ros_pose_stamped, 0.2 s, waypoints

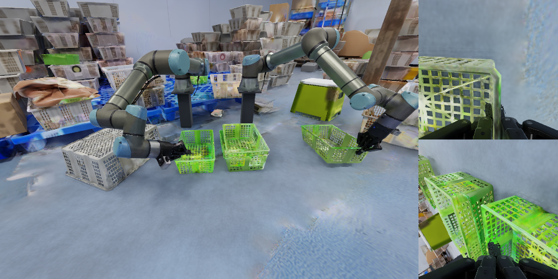R 671 -111 169, -61 64 -46, -7 -63 -78, 0. L 557 754 110, -12 -25 -96, 99 8 -15, 7. Camera 1374 49 626, -87 -7 -48, -7 100 -3
right_pose: {position: {x: 0.6712, y: -0.1113, z: 0.1689}, orientation: {x: -0.848, y: -0.111, z: 0.305, w: 0.418}}
right_gripper: {position: 0.0000}
left_pose: {position: {x: 0.5572, y: 0.7541, z: 0.1096}, orientation: {x: 0.663, y: 0.735, z: -0.135, w: 0.038}}
left_gripper: {position: 0.0072}

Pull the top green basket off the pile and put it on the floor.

right_pose: {position: {x: 0.6712, y: -0.1114, z: 0.1689}, orientation: {x: -0.848, y: -0.111, z: 0.305, w: 0.418}}
left_pose: {position: {x: 0.5565, y: 0.7539, z: 0.1012}, orientation: {x: 0.663, y: 0.735, z: -0.135, w: 0.038}}
left_gripper: {position: 0.0000}
